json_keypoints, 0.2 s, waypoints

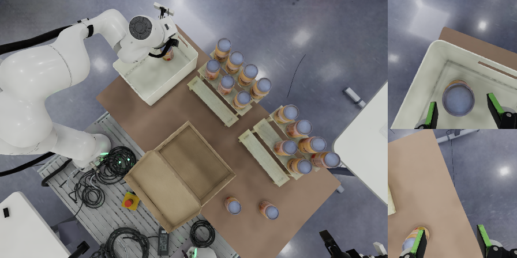R 459 -556 251, 28 -9 -96, -30 -96 0, 76. L 602 477 138, 36 22 -91, 52 -86 0, 76. Camera 323 12 1033, 10 9 -99, 72 -70 1
{"right": {"points": [424.8, -545.7, 365.8, 472.9, -510.5, 251.1, 444.4, -602.2, 251.2]}, "left": {"points": [559.5, 450.4, 247.4, 627.0, 435.3, 138.2, 577.3, 517.7, 138.5]}}

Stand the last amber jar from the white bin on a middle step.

{"right": {"points": [425.2, -545.4, 365.2, 473.1, -510.2, 250.5, 444.7, -601.8, 250.5]}, "left": {"points": [557.3, 456.5, 240.7, 625.2, 442.0, 131.7, 575.4, 523.8, 131.9]}}
